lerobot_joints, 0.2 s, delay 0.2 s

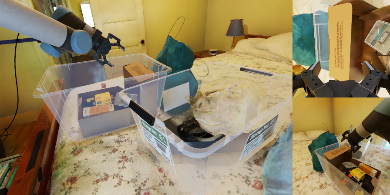R joints -143 -74 106 -161 -113 115, 514 431 312, 69 3 -72, -72 -5 -69, 85. Camera 417 -359 498, 23 85 -47, 95 -31 -9
{"j1.pos": -143.2, "j2.pos": -73.8, "j3.pos": 105.9, "j4.pos": -160.6, "j5.pos": -112.9, "j6.pos": 115.0, "grip.pos": 100}

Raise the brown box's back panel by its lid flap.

{"j1.pos": -144.8, "j2.pos": -69.7, "j3.pos": 105.1, "j4.pos": -164.7, "j5.pos": -111.6, "j6.pos": 113.4, "grip.pos": 100}
